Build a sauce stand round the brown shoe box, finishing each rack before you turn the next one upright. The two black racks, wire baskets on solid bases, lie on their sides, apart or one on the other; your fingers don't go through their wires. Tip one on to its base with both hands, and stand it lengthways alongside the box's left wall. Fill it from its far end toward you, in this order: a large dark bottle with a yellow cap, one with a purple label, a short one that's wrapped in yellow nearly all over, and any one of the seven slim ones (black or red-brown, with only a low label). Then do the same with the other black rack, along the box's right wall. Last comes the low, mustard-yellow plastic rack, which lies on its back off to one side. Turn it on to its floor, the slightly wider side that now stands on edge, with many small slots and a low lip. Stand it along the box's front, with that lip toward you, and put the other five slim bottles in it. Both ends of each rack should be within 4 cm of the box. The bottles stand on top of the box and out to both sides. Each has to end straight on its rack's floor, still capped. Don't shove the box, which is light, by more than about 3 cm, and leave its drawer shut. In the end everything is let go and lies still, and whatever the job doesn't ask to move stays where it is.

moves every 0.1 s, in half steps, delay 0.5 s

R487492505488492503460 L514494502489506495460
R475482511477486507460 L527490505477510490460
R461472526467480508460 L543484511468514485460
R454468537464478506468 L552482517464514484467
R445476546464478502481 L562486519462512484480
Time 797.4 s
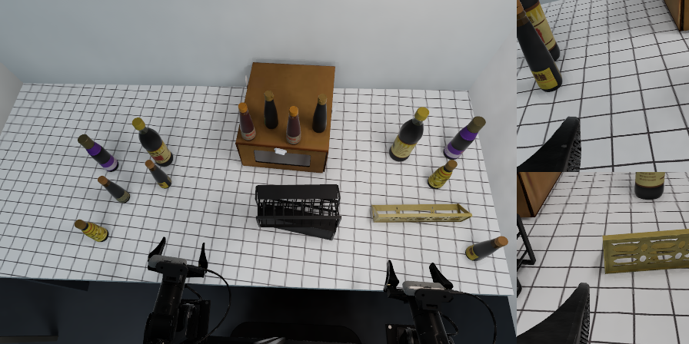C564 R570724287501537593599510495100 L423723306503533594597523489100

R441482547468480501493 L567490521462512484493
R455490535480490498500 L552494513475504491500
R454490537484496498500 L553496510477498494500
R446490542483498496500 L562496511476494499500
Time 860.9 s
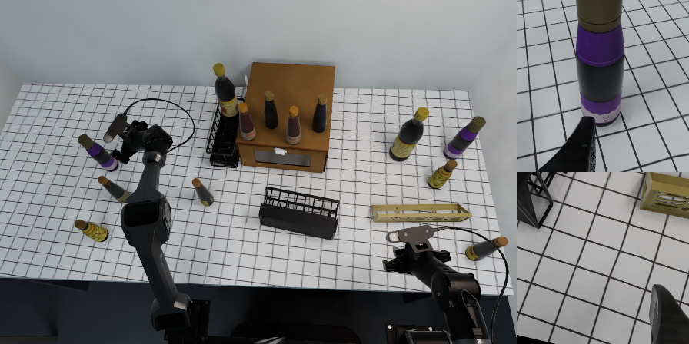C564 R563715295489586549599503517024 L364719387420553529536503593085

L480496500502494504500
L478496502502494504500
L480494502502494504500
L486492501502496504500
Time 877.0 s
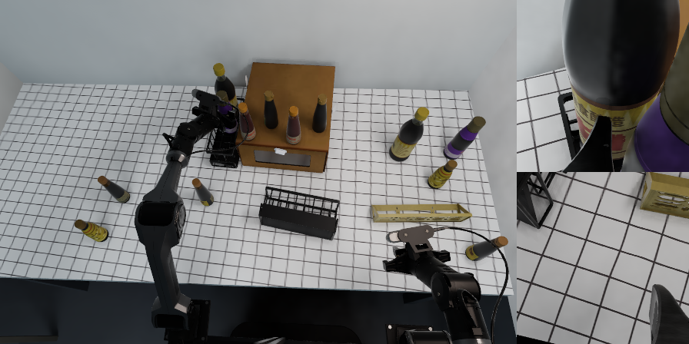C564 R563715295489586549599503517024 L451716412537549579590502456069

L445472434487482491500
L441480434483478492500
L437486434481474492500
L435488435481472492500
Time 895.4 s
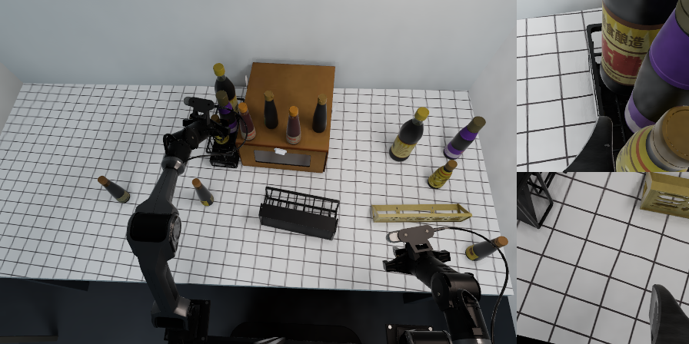C564 R563715295489586549599503517024 L443715401521564574596502471068

L481492420488494501500
L481500418488494501500
L479504418490492503500
L479506416490492503500
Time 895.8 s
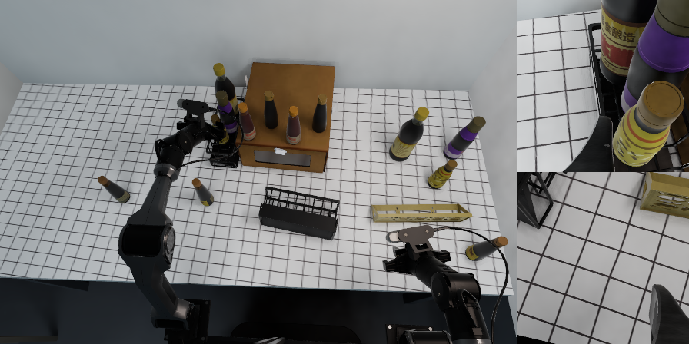C564 R563715295489586549599503517024 L441708393521564574596502471068

L479506418490492503500
L479508418490494503500
L481508418492494503500
L481510416492494503500
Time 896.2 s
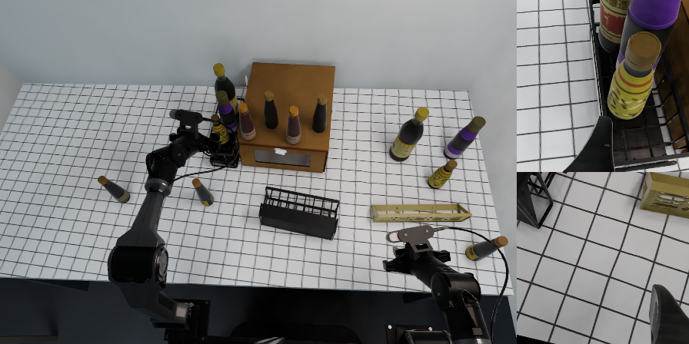C564 R563715295489586549599503517024 L438705380519567572597501474068

L481510416492494503500
L481510418492494503500
L481512418490492503500
L481512422490492503500
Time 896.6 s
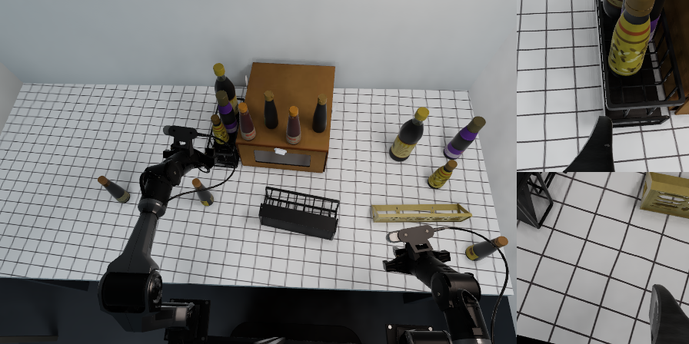C564 R563715295489586549599503517024 L435704367515570570598501478068

L486512443492494503500
L487514451492496503500
L487516457492496503500
L487516457492494503500
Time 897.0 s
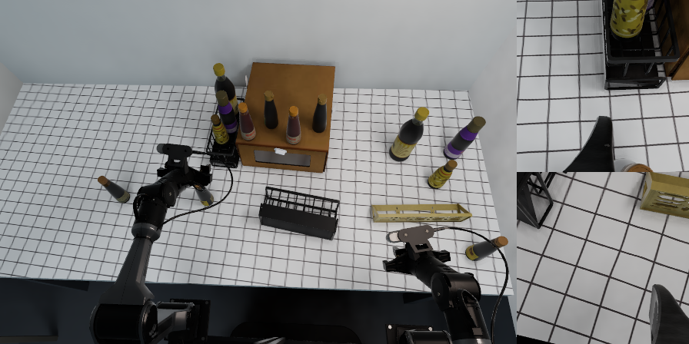C564 R563715295489586549599503517024 L433704354512572569598501481068

L490516463492494503500
L491512475494496503500
L492516483494498503500
L495520488
